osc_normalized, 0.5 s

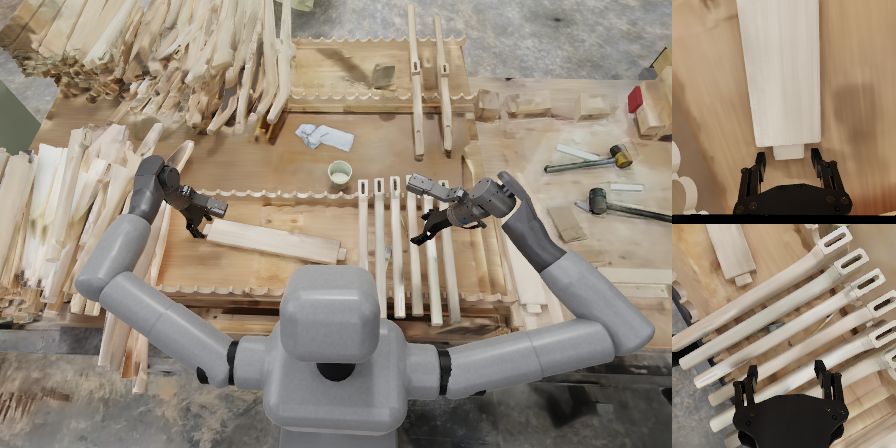R 381 -201 188, 20 43 -88, 91 -42 0, 72. L 451 438 24, -2 -17 -98, -99 16 -1, 58. Camera -146 -10 1117, 50 3 -87, 5 -100 -1

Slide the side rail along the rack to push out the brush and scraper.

[0.000, 0.000, 0.000, 0.000, 0.000, 0.000, -1.00, -0.002, -0.014, -0.038, 0.000, 0.000, 0.000, -0.58]
